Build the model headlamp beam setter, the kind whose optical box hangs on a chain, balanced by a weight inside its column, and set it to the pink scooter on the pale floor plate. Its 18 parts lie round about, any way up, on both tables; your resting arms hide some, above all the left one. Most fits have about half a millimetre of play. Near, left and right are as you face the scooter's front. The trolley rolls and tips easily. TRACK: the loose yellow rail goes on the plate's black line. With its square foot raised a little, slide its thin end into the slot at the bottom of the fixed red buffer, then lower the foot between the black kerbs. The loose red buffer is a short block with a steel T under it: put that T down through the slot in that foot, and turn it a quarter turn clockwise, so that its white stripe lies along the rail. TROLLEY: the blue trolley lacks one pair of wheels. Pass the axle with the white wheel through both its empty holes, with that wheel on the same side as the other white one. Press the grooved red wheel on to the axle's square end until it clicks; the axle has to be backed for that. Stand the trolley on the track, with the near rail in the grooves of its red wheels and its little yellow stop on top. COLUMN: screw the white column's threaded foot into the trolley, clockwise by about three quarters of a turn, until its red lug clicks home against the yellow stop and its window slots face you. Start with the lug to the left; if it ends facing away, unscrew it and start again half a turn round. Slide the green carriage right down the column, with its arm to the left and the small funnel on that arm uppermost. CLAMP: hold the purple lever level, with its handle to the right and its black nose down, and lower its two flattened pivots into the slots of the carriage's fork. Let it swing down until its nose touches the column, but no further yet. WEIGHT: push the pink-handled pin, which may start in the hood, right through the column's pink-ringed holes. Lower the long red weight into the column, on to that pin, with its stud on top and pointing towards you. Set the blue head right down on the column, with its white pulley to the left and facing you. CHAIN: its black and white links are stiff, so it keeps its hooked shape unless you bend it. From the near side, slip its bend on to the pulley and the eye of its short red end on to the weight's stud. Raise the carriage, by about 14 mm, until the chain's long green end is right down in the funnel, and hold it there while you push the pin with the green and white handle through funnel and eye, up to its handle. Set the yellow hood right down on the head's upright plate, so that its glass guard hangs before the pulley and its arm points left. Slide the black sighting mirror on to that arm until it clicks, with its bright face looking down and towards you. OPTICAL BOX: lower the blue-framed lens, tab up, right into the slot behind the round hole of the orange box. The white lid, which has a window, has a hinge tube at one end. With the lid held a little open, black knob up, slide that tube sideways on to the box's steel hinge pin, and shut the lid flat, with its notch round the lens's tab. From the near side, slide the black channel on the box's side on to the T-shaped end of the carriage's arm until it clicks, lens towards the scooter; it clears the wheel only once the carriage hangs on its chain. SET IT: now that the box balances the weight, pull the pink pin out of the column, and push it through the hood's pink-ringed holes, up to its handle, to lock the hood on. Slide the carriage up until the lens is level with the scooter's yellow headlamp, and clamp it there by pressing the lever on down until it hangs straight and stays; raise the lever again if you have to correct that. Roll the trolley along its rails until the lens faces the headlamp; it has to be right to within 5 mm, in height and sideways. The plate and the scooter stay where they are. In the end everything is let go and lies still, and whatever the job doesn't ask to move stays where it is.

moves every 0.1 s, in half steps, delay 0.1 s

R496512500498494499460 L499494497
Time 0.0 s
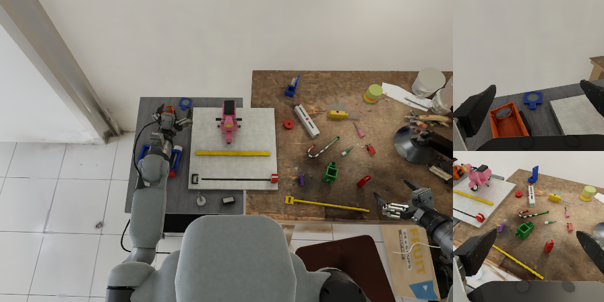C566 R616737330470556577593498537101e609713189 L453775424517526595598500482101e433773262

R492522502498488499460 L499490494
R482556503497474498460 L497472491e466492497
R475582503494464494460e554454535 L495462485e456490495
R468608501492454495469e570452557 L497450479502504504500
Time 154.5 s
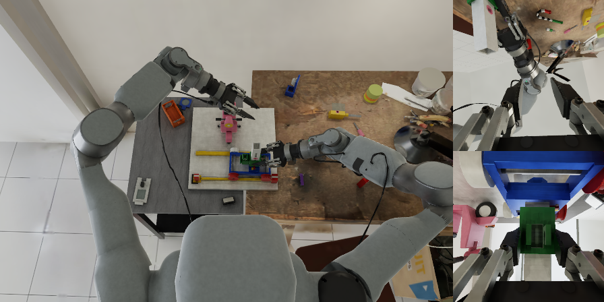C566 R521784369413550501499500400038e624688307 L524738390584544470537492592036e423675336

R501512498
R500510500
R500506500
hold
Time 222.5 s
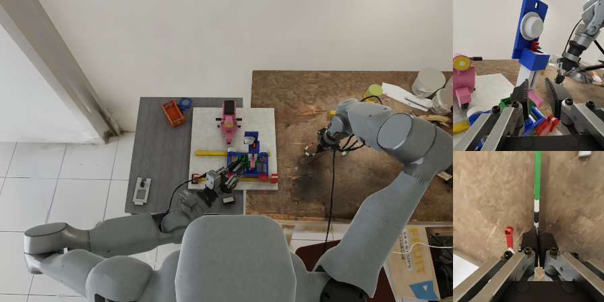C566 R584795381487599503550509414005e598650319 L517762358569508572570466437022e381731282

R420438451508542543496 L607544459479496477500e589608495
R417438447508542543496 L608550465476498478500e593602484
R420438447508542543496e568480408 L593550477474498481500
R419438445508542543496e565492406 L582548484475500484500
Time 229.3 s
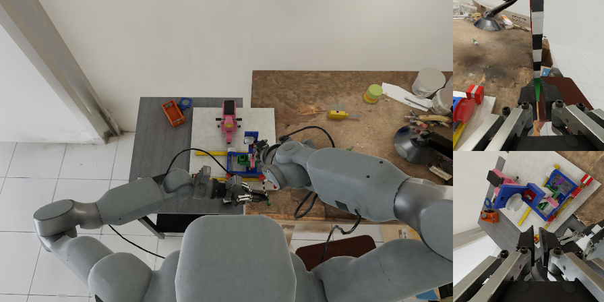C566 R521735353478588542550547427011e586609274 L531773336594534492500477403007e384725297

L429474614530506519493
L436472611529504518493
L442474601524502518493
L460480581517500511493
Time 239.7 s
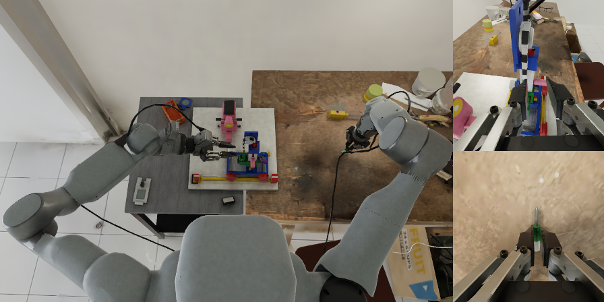C566 R615798386499600502560503420011e598656322 L509755364589544509516487402025e377712294

R426410479507484497490 L599448423465458480500
R419408474508482495490 L602448437464456482500
R415406469508480495490 L604444460466456483500
R415406469507482497490e441406451 L605442473465456480500
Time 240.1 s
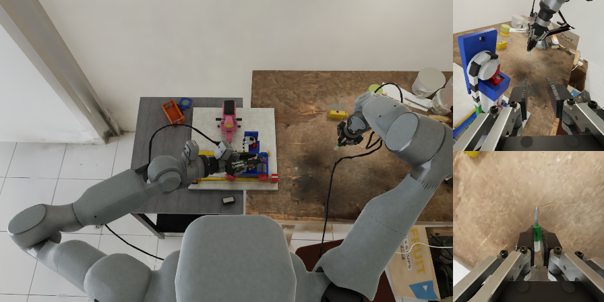C566 R599779383502600508570505429011e591636313 L530744354586538533548457424025e382723293

R415406469507482497490e436412447 L596444498470458481500e607600564
R420406470506480494490 L592450509471464482500e628596568
R420408470509482494490 L565462518480474487500
R415406474509482494490 L540476516488484492500
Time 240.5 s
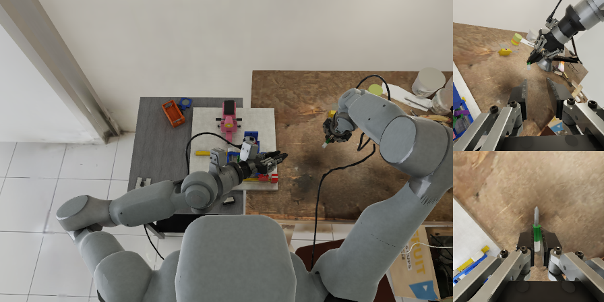C566 R585763378503599513578506438011e582622303 L545736355580537547559440447025e398737303

R414406471508480495490 L515492514495492497500
R416406475508480495490e494454420 L506496506
R424414475507482497490e510468425 L500500504
R425422480508484498490
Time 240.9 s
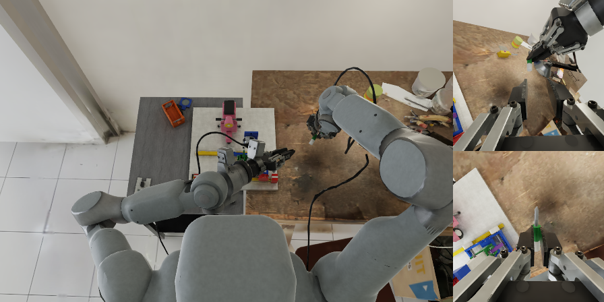C566 R569744373505598519586505449011e577611290 L548734357579537550560436452025e405740307

R450446485506488499490
R469466489504492498490e520496472
R490486494e528504490
R491494496
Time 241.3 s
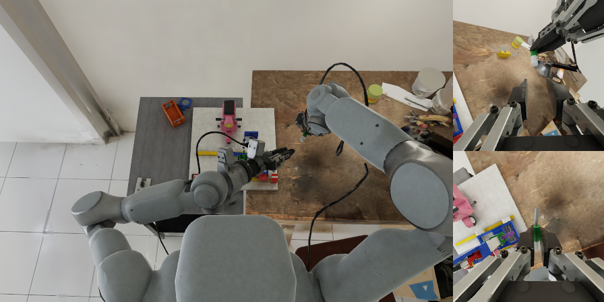C566 R560735371505597523589506455011e578608281 L548734357578537550560436452025e405740307

hold
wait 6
L510500511
L519500522
L526500531503500499500
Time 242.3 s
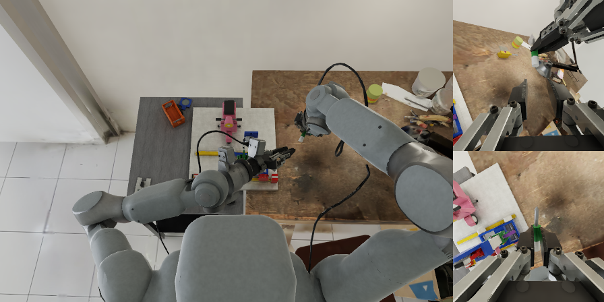C566 R559734371505597523589506456011e579609281 L549734359578537550560436452025e406740307

L526500531
L522504526503500499500
L514500516
L512504510
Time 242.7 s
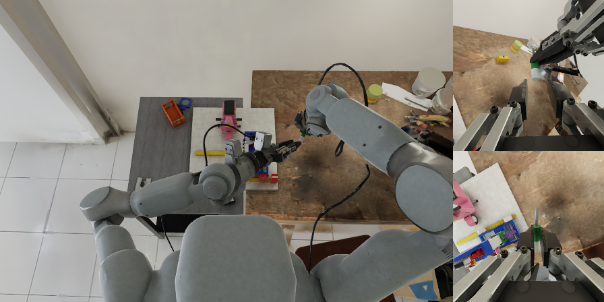C566 R559734371505597523589506456011e579609281 L554735364579536550560437451025e411741311

L513504509
L515506510
L512504510
L513504509
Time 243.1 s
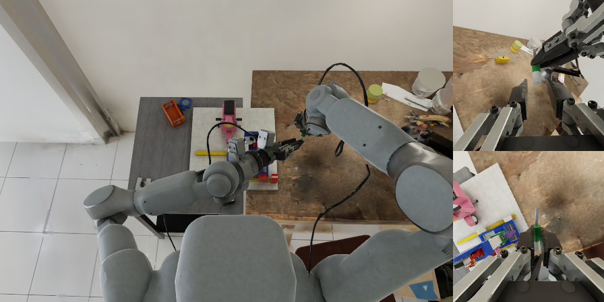C566 R559734371505597523589506456011e579609281 L556735366579535550560436451025e413741311

L512504508
L509504504
L505500503
hold
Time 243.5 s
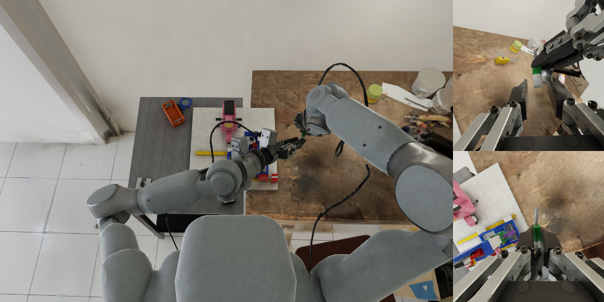C566 R559734371505597523589506456011e579609281 L558736367579536550560437451025e414741312

Le503506495
Le503506495
hold
L501500503501498498475
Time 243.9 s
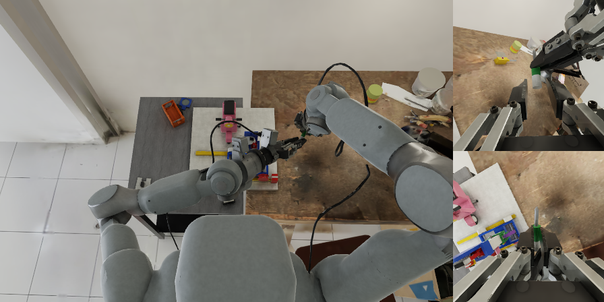C566 R559734371505597523589506456011e579609281 L558736367579535550560437451025e415742312

L502500504501498498475
L504502500500500500484
L503502499500500500489
L500502500500500500489
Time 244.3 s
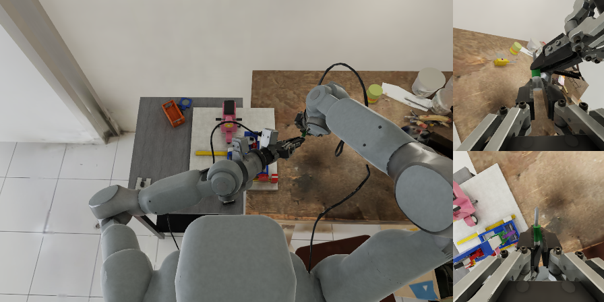C566 R560734371505597523589506455011e579609281 L558736367579534551560436451011e415743312

L500502500500500500489
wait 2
R500498500499500502540
R500498500499500502540
R502498501500500500540
R502498501501500498524e511504502
R503494499501500498511e515504498
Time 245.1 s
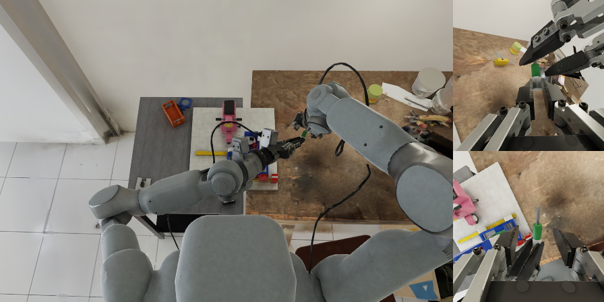C566 R559734371504597523589506456055e580609280 L559736367579534551560436451011e415743312

R501492498
R500480496500502500500
R500470493
R492480495495510508500e521506497 L490502489497498501490
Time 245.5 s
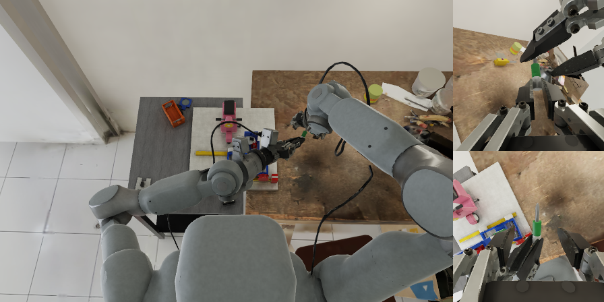C566 R559731369504597523589507455059e583609280 L559736367579534551560436451011e415743311

R483498496490518515500e529516514 L481502481496494500490
R472532499482530524500 L457508456492488497490
R466556502478538531500 L434514436489482498490
R465572503476540534500 L419536427487480499490
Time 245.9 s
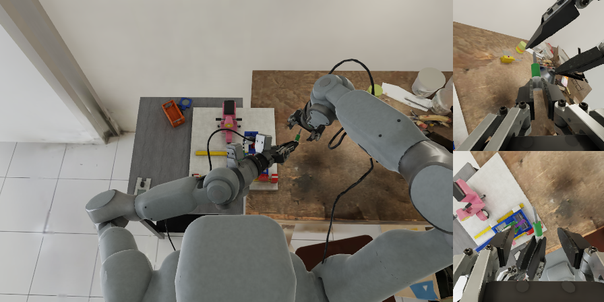C566 R553733368493599514579514441059e586612283 L551738363574537556563434459011e412745307

R468576501473542535500e541554569 L414552426485480497490
R467578500473544535500e545560567 L410576440484478499490e439526395
R464578501475544536500 L414586449484478499490e440518390
R461578501475542536500 L416600465484480499490
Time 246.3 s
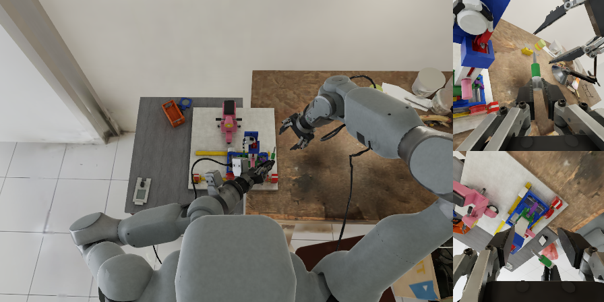C566 R543749369465594502548519415059e594624297 L531752351563542565568430478011e399748288

R464578501473542535500 L421604475486482500490
R462578500473542535500 L428606494486484503490
R463578498473542538500 L437606505488486504490
R467574496474538533500 L454580520492488505490e484496461
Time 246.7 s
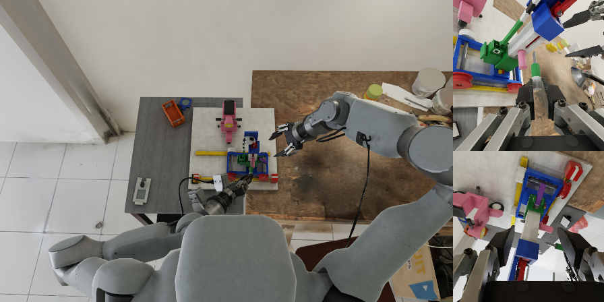C566 R534763369441581500516511402059e602638306 L517771350556548568570429492011e389746274

R470568495476534530500 L470556524493492503490e496504476
R478546498485522519500 L486524522
R489532495491514511500 L495510516
R493512500497506505500 L500502507
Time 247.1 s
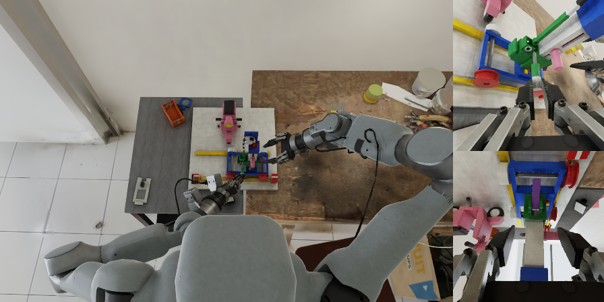C566 R530773369430571503497501400059e607649311 L513779353553550568571430497011e388746271

R499506497 L501498506
L501496503
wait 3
R496516500
R491530499
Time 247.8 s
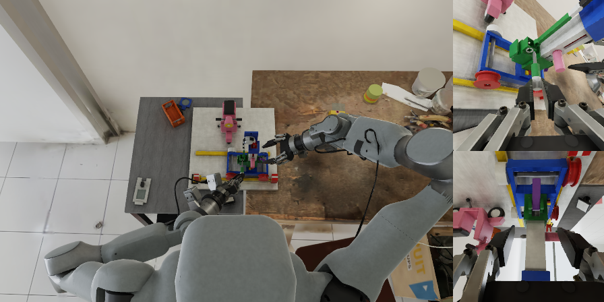C566 R529774369429570504496501400059e607651312 L513779354553550568571430497011e388746271

R488540497498496499500
R485538497
R487534501
R491522499
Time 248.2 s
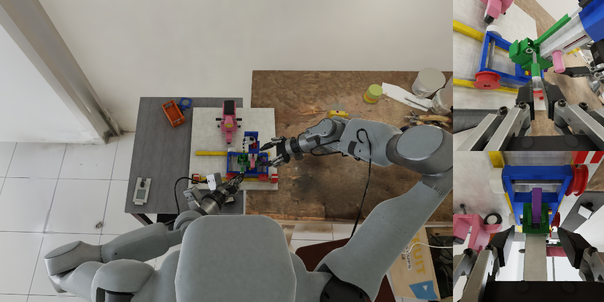C566 R527781369429570502497500400059e605654316 L513778354553550568571430497011e388746271

R491516499
R488514500
R487514499
R488512500
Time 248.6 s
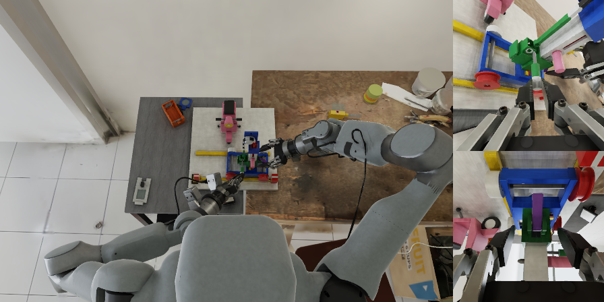C566 R525784369429571502497500400059e604656318 L513778354553550568571430497011e388746271

R491508499
R493508500
R491508499
R491508499
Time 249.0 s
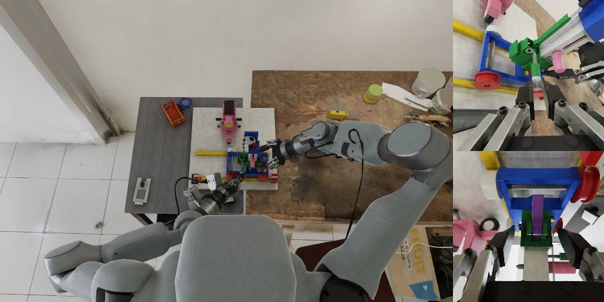C566 R524785369429571502497500400059e603657319 L513778354553550568571430497012e388746271

R491506499
R496504500
hold
hold
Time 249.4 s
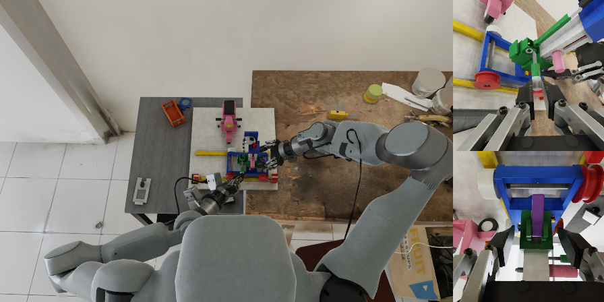C566 R523786369429571502497500400059e603658320 L513778354553550568571430497012e388746271

hold
R498502499500500500460
R497502501498500499460
R498502499498500499460
R498502499500500500463
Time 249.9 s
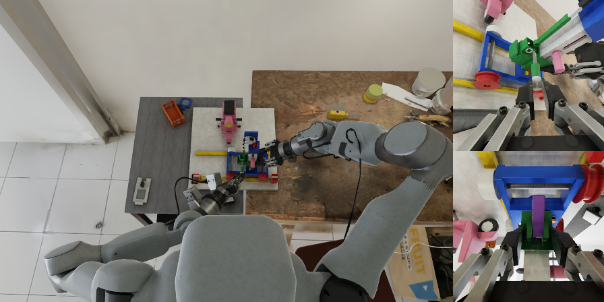C566 R523786369429571502497500400038e602658320 L513778354553550568571430497012e388746271

R501502498500500500463
R501502498500500500463
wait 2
R501498498
R501496498
R501492498
R500488500
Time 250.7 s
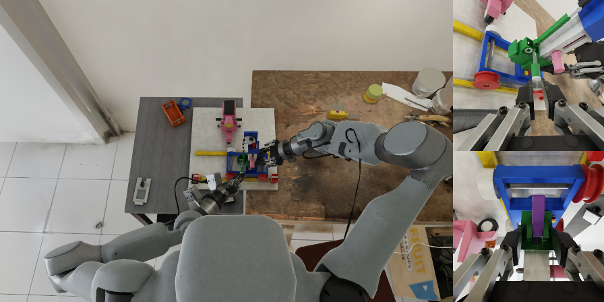C566 R522786369429571502497500400038e602658320 L513778354553550568571430497012e388746271

R500490500
R500490500
R500488500
R500488500
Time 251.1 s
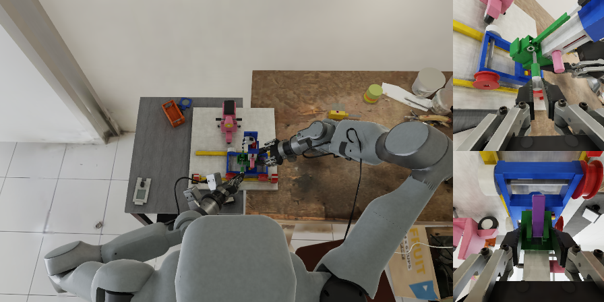C566 R522784369429571502497500400038e602657319 L513778354553550568571430497012e388746271

R500490500
R500490500
R500492500
R500494500
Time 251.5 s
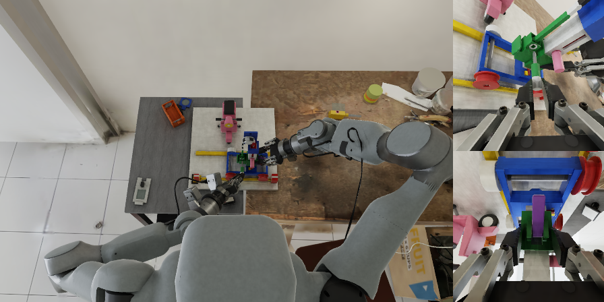C566 R522783369429571502498500400038e603656319 L513778354553550568571430497012e388746271

hold
hold
hold
hold
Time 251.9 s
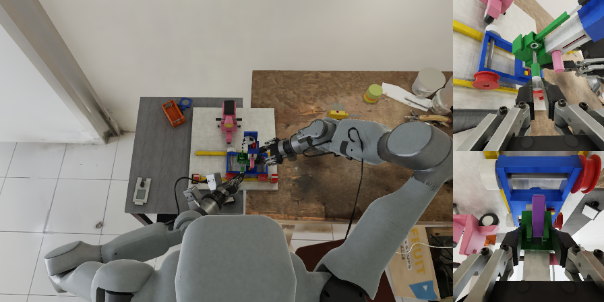C566 R522782369429571502497500400038e603656319 L513778354553550568571430497012e388746271

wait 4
L501498503503496499490
L501496506505492496490
L502502504502494497490
L500508507
L497508515
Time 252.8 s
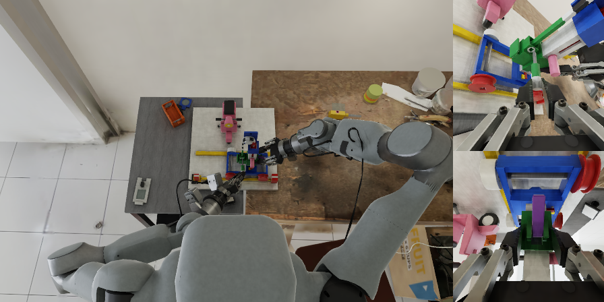C566 R522782369429571502497500400038e603656319 L513777355552547571570428497012e390748271

L498506518
L498504518
L497502519
L498500522
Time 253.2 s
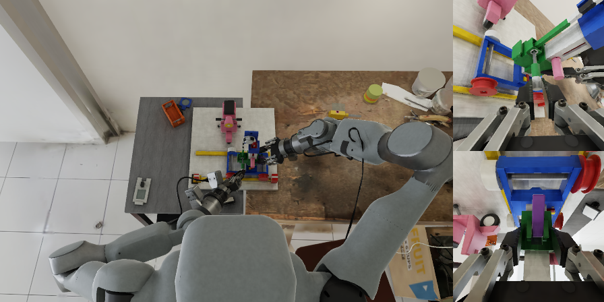C566 R523782369429571502497500400038e603655319 L513778357551548571570429498012e390748272

L499500521
R497500498 L498500522
L498502518
L499502516
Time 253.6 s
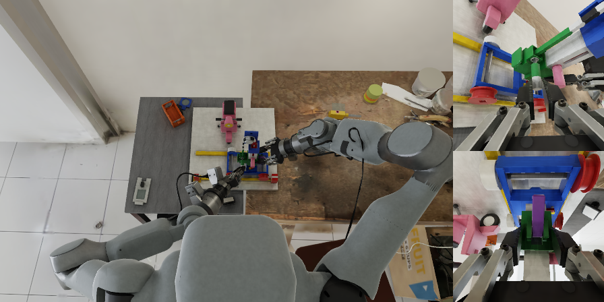C566 R523782369429571502497500400038e603655319 L513778361551548571570429498012e391748273

L499502513
L499502509
L498502506
L498502506
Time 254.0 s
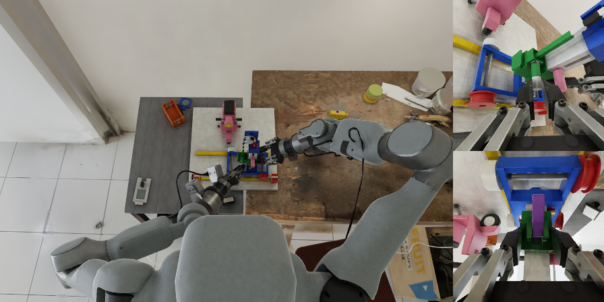C566 R523782369429571502497500400038e603656319 L513778362551548571570429498012e391748274

L498502506
L498502506
L498500506
L498500506
L497500505
L497500505
L497500505
L496500507
L496500507
L494500510
L494500513
L495500511
L495500508
